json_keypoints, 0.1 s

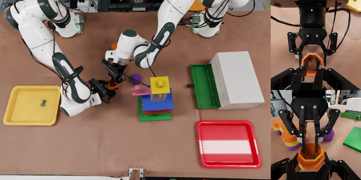R 464 -146 46, -63 62 -47, 70 72 2, 71. L 459 -142 79, 36 -35 -86, -70 -71 0, 26. Camera 874 25 1039, -35 -3 -93, -1 100 -2
{"right": {"points": [539.1, -220.3, 102.5, 432.2, -178.3, 45.3, 495.8, -113.1, 46.8]}, "left": {"points": [416.3, -99.8, 182.5, 443.3, -158.6, 78.9, 475.3, -126.1, 78.8]}}

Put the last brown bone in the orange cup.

{"right": {"points": [540.3, -220.3, 101.2, 427.2, -183.7, 44.9, 502.2, -106.8, 46.9]}, "left": {"points": [417.8, -100.5, 173.4, 444.5, -157.8, 68.9, 476.2, -125.4, 69.0]}}
